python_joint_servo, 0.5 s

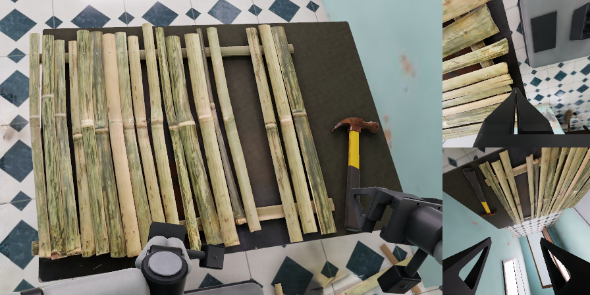R joints 50 71 103 -143 7 -56 -78, 312 -260 330, 59 8 -81, 19 95 23, 89. L joints -57 43 -92 -125 -7 61 -46, 285 81 78, 0 1 -100, -97 23 0, 0. Camera 229 98 870, 33 -20 -92, -13 -98 16
right.servo_j([0.867, 1.241, 1.796, -2.490, 0.123, -0.973, -1.365])
right.gripper.move(0.089)
left.servo_j([-0.991, 0.757, -1.599, -2.185, -0.116, 1.070, -0.805])
left.gripper.move(0.000)

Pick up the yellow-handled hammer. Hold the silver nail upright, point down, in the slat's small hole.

right.servo_j([0.844, 1.070, 1.416, -2.524, -0.143, -0.517, -1.175])
right.gripper.move(0.081)
left.servo_j([-1.272, 0.864, -1.843, -2.120, -0.432, 0.468, -0.887])
left.gripper.move(0.003)
